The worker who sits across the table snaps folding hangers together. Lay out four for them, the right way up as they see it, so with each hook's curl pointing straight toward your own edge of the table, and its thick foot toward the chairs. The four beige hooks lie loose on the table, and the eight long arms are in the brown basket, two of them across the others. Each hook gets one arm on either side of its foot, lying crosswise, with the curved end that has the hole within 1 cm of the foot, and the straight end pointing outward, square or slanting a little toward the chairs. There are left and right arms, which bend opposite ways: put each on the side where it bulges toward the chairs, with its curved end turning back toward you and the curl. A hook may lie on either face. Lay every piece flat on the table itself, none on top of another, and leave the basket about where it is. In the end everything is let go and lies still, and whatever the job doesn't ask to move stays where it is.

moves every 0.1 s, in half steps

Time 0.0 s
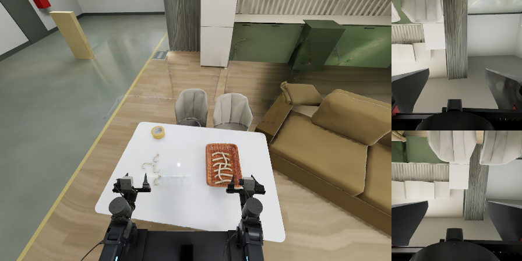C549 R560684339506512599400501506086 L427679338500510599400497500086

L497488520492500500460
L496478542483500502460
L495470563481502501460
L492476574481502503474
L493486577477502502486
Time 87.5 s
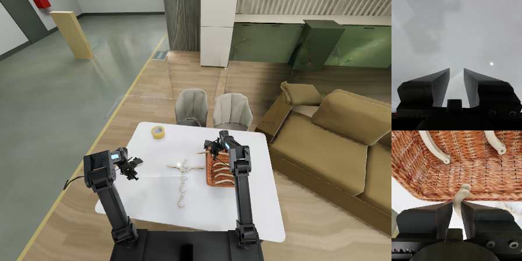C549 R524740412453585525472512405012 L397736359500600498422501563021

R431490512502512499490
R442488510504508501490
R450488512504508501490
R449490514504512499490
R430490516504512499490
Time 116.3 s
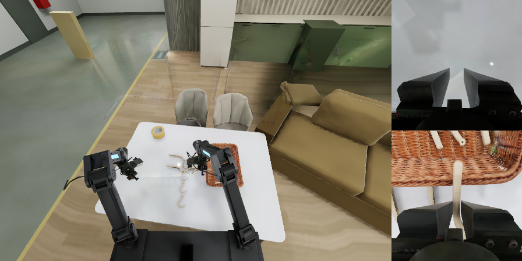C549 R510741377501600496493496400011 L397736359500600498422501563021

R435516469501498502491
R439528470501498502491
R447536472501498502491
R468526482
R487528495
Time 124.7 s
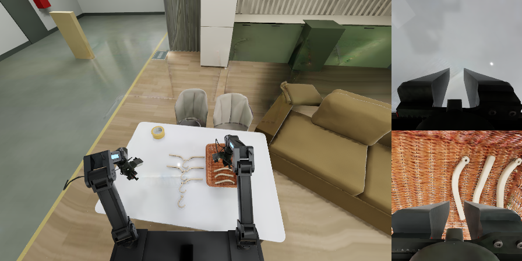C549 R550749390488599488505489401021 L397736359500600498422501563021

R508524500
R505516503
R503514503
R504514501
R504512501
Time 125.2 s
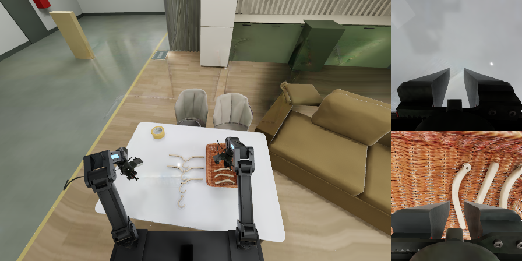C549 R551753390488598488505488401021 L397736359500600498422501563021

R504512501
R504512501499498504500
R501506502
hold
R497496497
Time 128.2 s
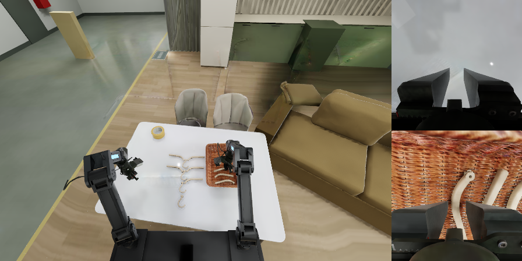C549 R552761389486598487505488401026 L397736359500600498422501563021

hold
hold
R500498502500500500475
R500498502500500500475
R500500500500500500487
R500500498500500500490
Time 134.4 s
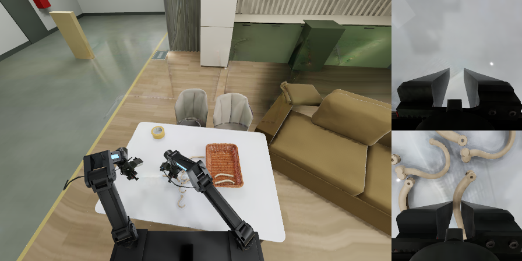C549 R462759372484599494464489407011 L397736359500600498422501563021

R500516502500504500490
R499514504
R499510504
R506508501
R510508500
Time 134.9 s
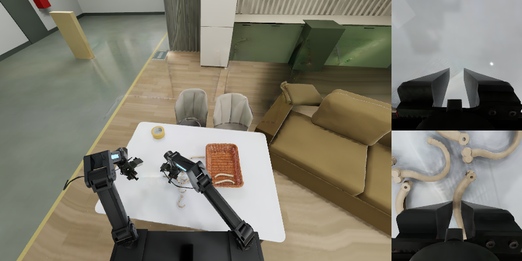C549 R462762372484599494463489408011 L397736359500600498422501563021

R515508500
R512502503
R510500502
R512500503
R512500503
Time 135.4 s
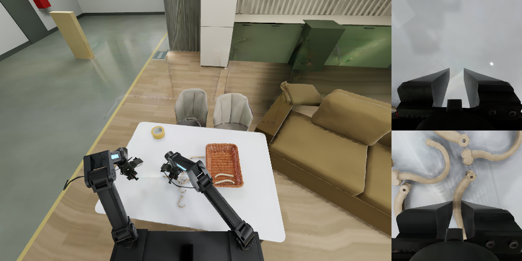C549 R462762372483598494463488408011 L397736359500600498422501563021

R512500503
R510500502
R508500502
R506500501
R506500501
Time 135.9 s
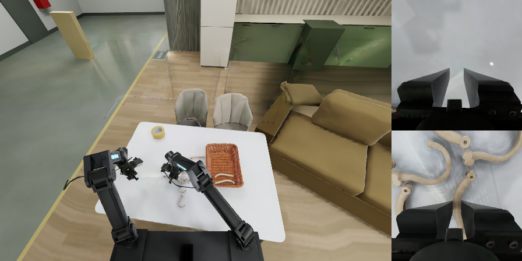C549 R463762372483598494463488408011 L397736359500600498422501563021

hold
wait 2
R504500499
R507500498
R505500497
hold
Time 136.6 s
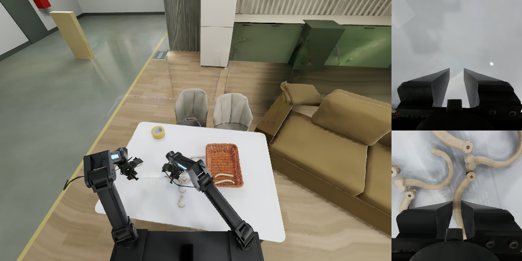C549 R465762372484599495463489408011 L397736359500600498422501563021

R496500499
R496500499
R496498499
R496498499
hold
R496500499500502502514
R496500499500502502510
R496500499500502502507
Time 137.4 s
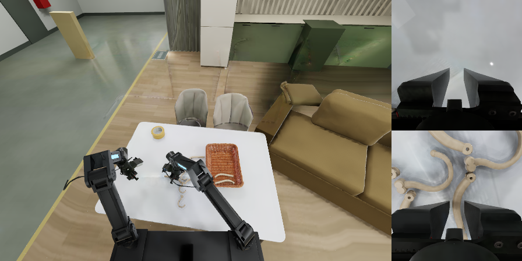C549 R465763372485599494462489408021 L397736359500600498422501563021

R496496501
R496498499
R496498499
R498470501
R500442506500498502500
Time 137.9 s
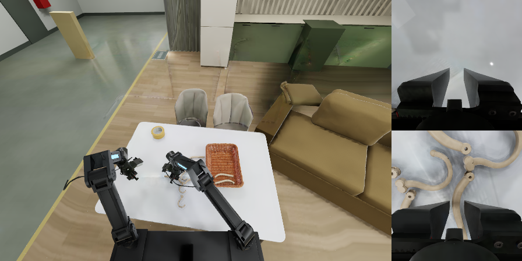C549 R465760372484599495462489408021 L397736359500600498422501563021

R520414509502494500500
R543402511502492500500
R562424509502492499500
R570452507502492499500
R569472503500490498500
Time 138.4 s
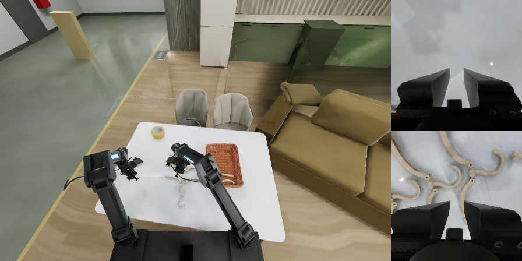C549 R477742374484599495466490407021 L397736359500600498422501563021

R571480505502490499500
R572482510504490501500
R574488508504492501500
R574494508504492501500
R573498506504492501500
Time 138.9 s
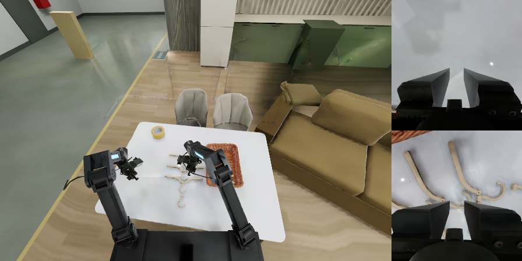C549 R494739375485599495470491405021 L397736359500600498422501563021

R573500506504490501500
R573498506504490501500
R575498506504490501500
R573498506502490500500
R573500506502490500500
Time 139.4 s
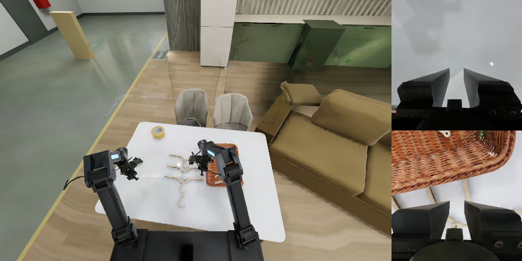C549 R513739376485599496474493404021 L397736359500600498422501563021

R573500504502490500500
R573498504502490500500
R573502504504492501500
R574506502504492501500
R574510502502490500500
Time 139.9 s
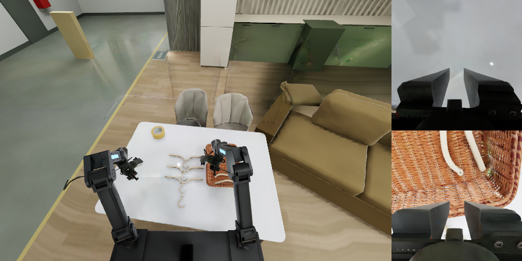C549 R531740377485599498478495403021 L397736359500600498422501563021

R571520503502490500500
R565528502502490500500
R558534500500490500500
R538526497500492500500
R521530497500494500500
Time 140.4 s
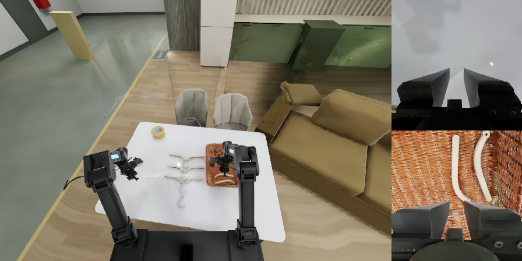C549 R544745378485599499483497402021 L397736359500600498422501563021

R511536497500494500500
R512540495
R512532495
R509526498500496500500
R505522495
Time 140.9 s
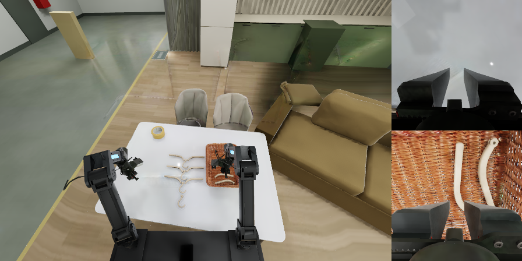C549 R546751379485599500485498401021 L397736359500600498422501563021

R505520495
R505520495
R506520493
R505518495498496500500
R503514495
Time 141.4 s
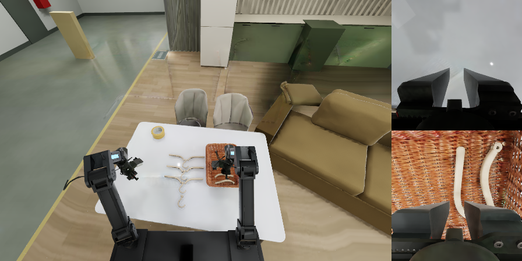C549 R547754378485599500486498401021 L397736359500600498422501563021

R501510494
R500504498
R501504496
R501504496
R501504496
R501502496
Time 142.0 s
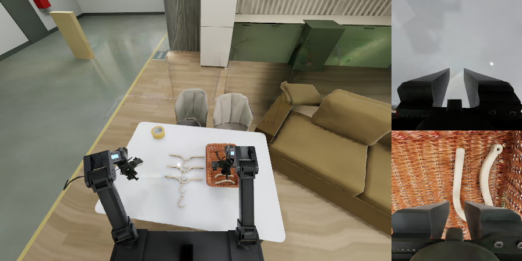C549 R548755378486599499487497401021 L397736359500600498422501563021

hold
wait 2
R500506500500500502506
R500512500500500502506
R498516501
R497516503
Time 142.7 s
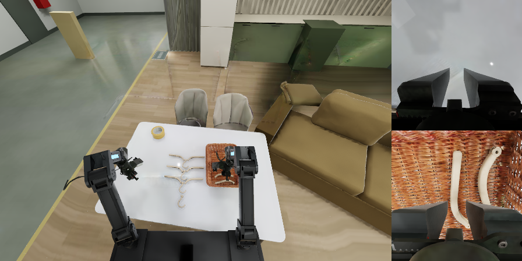C549 R548757377486599498487496401026 L397736359500600498422501563021

R497514505
R497514505
R497514505
R497514503
R495508503
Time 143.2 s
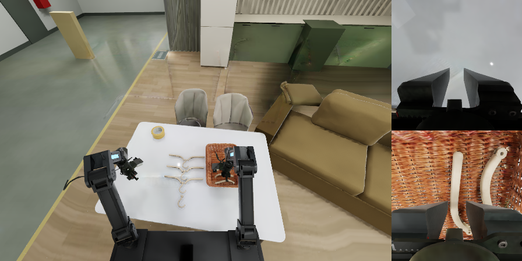C549 R548761377486599498487496401026 L397736359500600498422501563021

R495504503
R497500503
R496500501
R496500501
R495500503
R496500501
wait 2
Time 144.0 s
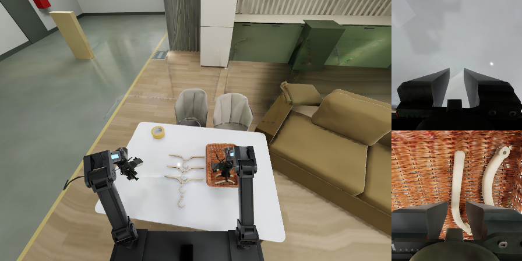C549 R548761378485599499487497401026 L397736359500600498422501563021

hold
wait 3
R500500500500502500474
R500500500500502500474
R500500500500500500487
R500500500500500500490
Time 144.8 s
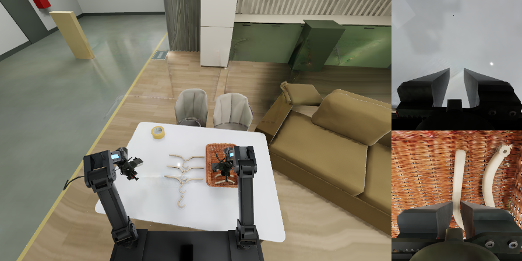C549 R548761378485599499486497401011 L397736359500600498422501563021

R500500500500500500491
R500500500500500500491
R498472500
R498442500
R480410489500496500491
R462398478500494500491
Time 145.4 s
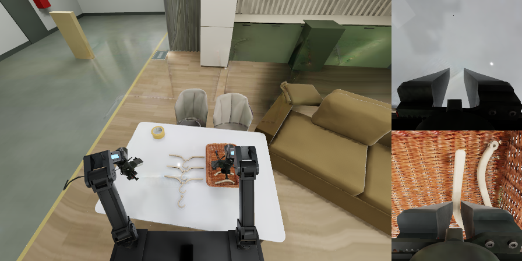C549 R545750377485599499488497401011 L397736359500600498422501563021

R445424464498492500491
R440452460
R440468458498496500491
R465476477
R462484480
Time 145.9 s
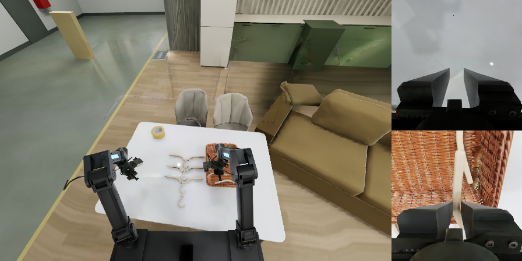C549 R532740369485599497493496400011 L397736359500600498422501563021

R451490471500500498491
R435490463502496499491
R459490482
R463494484
R454496478502500499491
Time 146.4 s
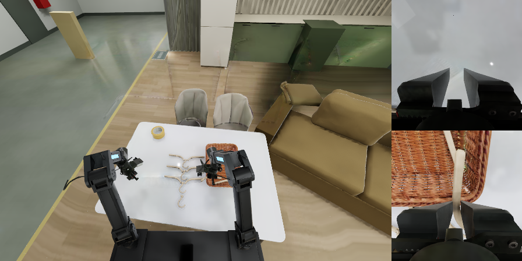C549 R521739362485599497495496400011 L397736359500600498422501563021

R435496465
R458496479
R461500482504500499491
R451504480504498499491
R435506469
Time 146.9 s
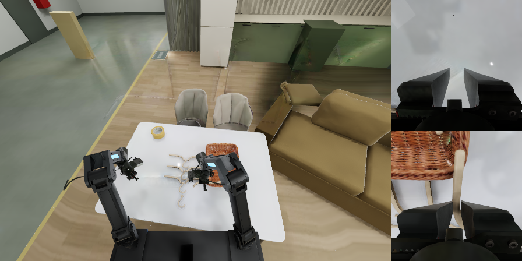C549 R508740354485599496499496400011 L397736359500600498422501563021

R457502483
R467518485502500499491
R462532480
R453540474502496499491
R467526485
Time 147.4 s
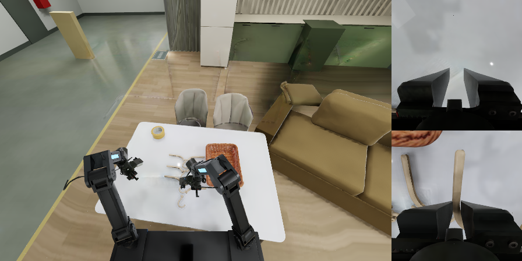C549 R497746347485599495502495400011 L397736359500600498422501563021

R487528501
R498532508504500499491
R499536506
R499530506
R499524506
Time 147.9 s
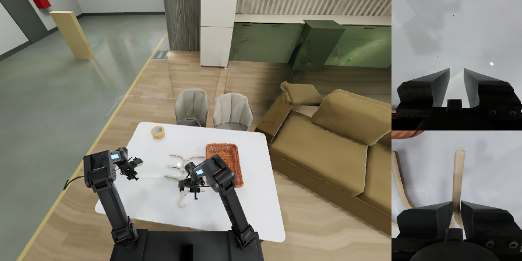C549 R496753346485599495503495400011 L397736359500600498422501563021

R500518506
R500516506502498499491
R500516506
R500516506
R498514508
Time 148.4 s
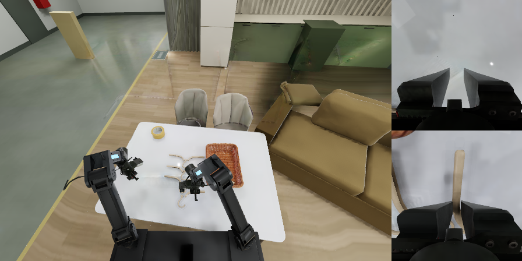C549 R496757346486599494503495400011 L397736359500600498422501563021

R498508510
R498502508
R500498508
R500498508
R500498508
R500498508
R500498506
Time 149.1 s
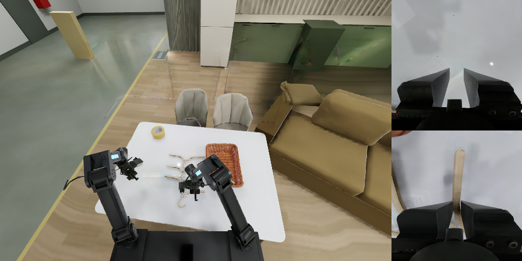C549 R496758347486599495503496400011 L397736359500600498422501563021

R501498504
hold
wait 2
R500506502
R499512504
R500516502
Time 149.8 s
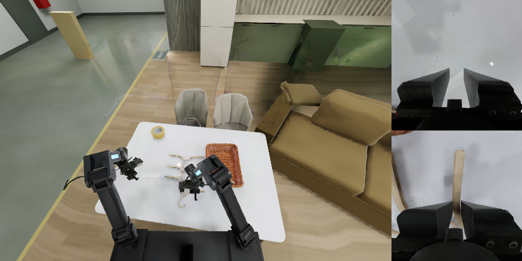C549 R495759347486599496504497400011 L397736359500600498422501563021

R500518500500502498491
R500520500
R500514500
R495512497
R490512498
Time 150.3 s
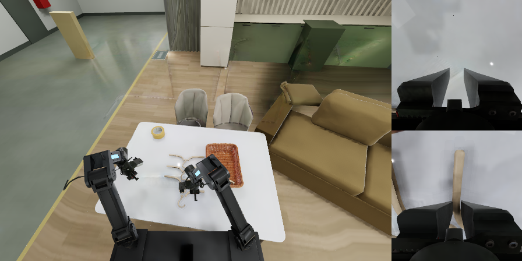C549 R495761348486599497503498400011 L397736359500600498422501563021

R488512497
R492508498
R499506498
R501506496
R501506494
R501504494
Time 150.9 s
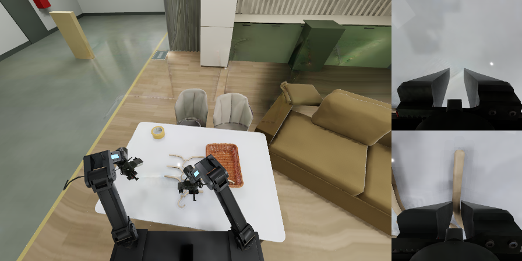C549 R494762348486599497503498400011 L397736359500600498422501563021

R501504496
R501504496
R501502496
hold
hold
hold
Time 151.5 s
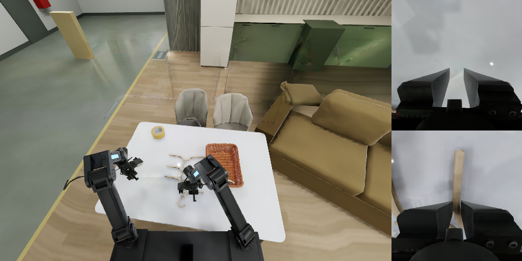C549 R494763348486599497503497400011 L397736359500600498422501563021

R502500500498502500514
R500500500498502500511
R500500500500500500508
hold
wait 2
R502470500498500501500
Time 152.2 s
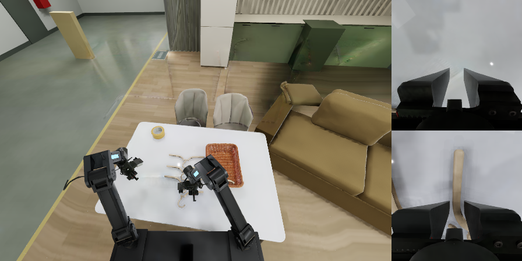C549 R494762348487599497502497400021 L397736359500600498422501563021

R502442500497500503500
R518408509494500509500
R536396513489500512500
R555418518487500509500
R561446519490500508500
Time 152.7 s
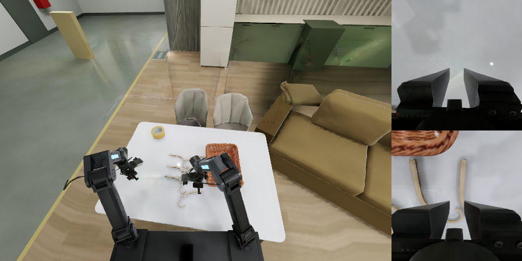C549 R501744352481598492500492400021 L397736359500600498422501563021

R559460519490498508500
R536472513494496507500
R537480516494496509500
R549486518493496511500
R567486529491500510500
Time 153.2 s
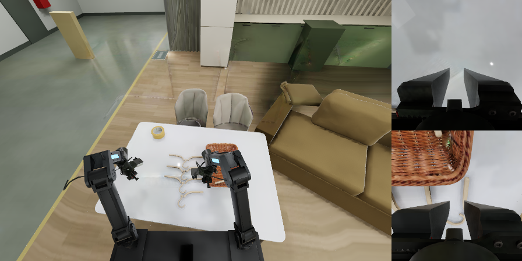C549 R514739357476596487501487401021 L397736359500600498422501563021

R545492517494498507500
R540494512494496507500
R549496518492496508500
R567498527491500510500
R546498514492498506500
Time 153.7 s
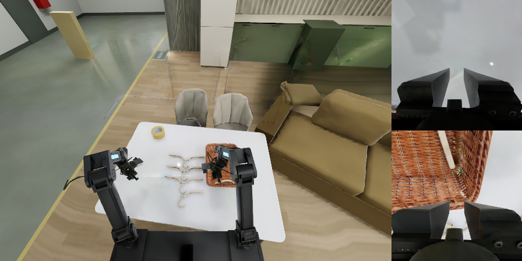C549 R528739363472595484500483401021 L397736359500600498422501563021

R541498510492496508500
R548500516491496510500
R568504523491500510500
R547502512494498507500
R537512507492496508500
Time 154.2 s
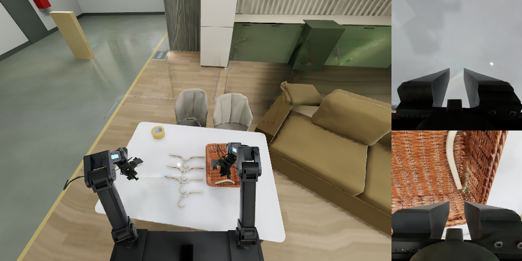C549 R540740368468592479501479402021 L397736359500600498422501563021

R545520509491498510500
R559528511491500510500
R544516505492500506500
R519522497494498507500
R506528491494496507500
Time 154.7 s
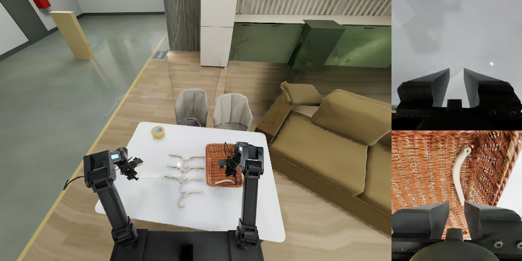C549 R550747370464590475502474403021 L397736359500600498422501563021

R508532492494498507500
R507524496497500505500
R505518497497500505500
R502514499497500505500
R503512497497500505500
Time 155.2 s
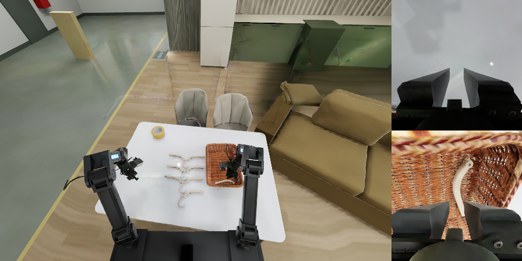C549 R552753369462589473503472404021 L397736359500600498422501563021

R501510496497500505500
R501512494497500505500
R501512494497500505500
R499506496
hold
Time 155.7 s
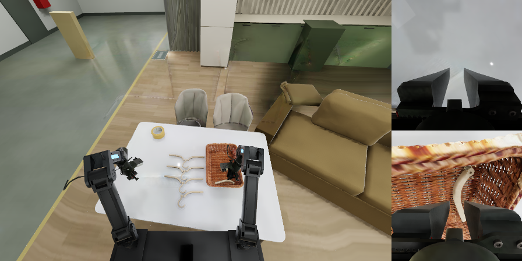C549 R554755368461588472503471404021 L397736359500600498422501563021

R494496499
R495496497
R497498495
hold
hold
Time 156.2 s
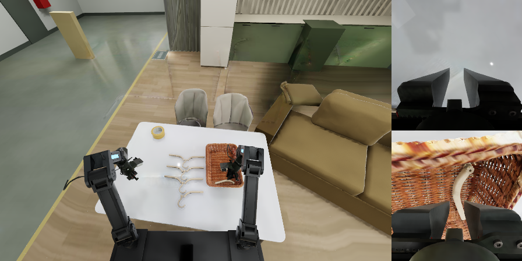C549 R553755368460587472504471404021 L397736359500600498422501563021

hold
hold
R500506498500500500506
R501512496500500500506
R501516496
R501518496
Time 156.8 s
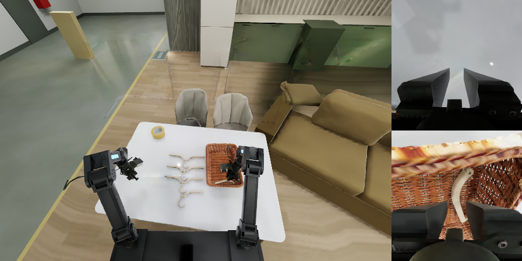C549 R553757367460587471504470405026 L397736359500600498422501563021

R500518498502502500500
R501516496
R501516496
R500516498
R500512500
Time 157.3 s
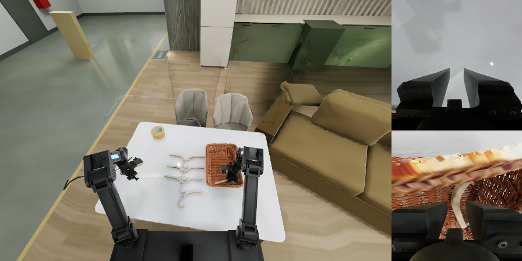C549 R553760367459587472503471404026 L397736359500600498422501563021

R500506500
hold
hold
R500502500500502500475
R500502500500502500475
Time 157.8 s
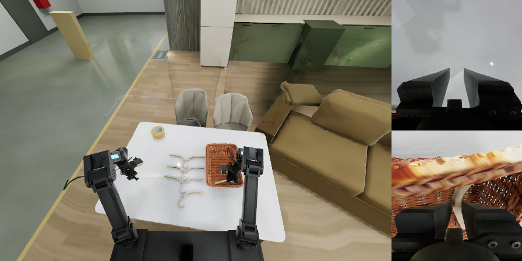C549 R553760367459587472503471404013 L397736359500600498422501563021

R500500500500500500487
R500500500500500498489
R500500500500500498489
R500500500500500498489
R500474500
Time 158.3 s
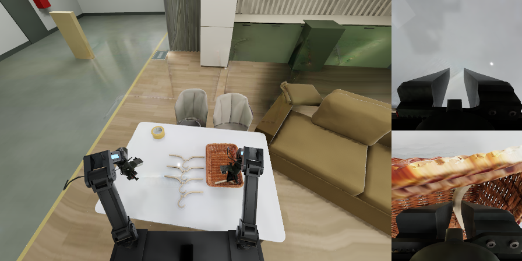C549 R553760366459587472503471404012 L397736359500600498422501563021

R498448500500502500490
R480416497500506500490
R460402494498510500490
R437420488498510501490
R429446486500510502490
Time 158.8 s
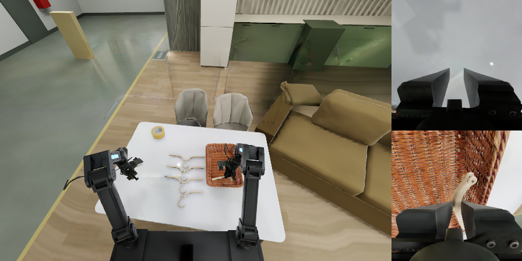C549 R545744365459587474499471404012 L397736359500600498422501563021

R431462487500510502490
R430472493502510500490
R425480494502510500490
R422486491502510500490
R421490493501512502490
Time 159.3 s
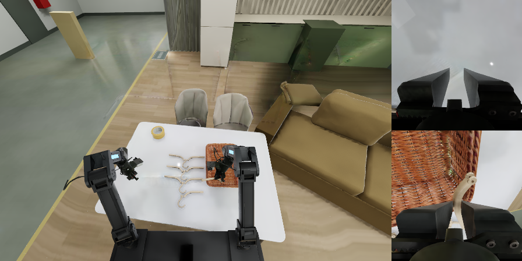C549 R529740361458587475493470405012 L397736359500600498422501563021

R423492495501512502490
R423494495502512500490
R423492495504510501490
R421492495503510503490
R421494495503510503490
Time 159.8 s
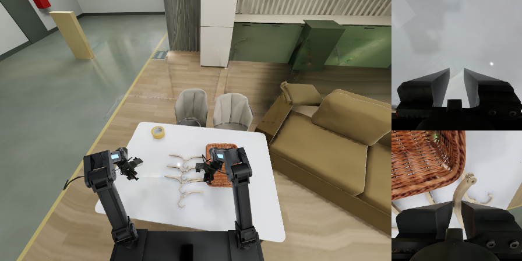C549 R511740357457588478487470406012 L397736359500600498422501563021

R421494495503512503490
R419492496503512503490
R420492497503512503490
R420492497503510503490
R421492495503510503490
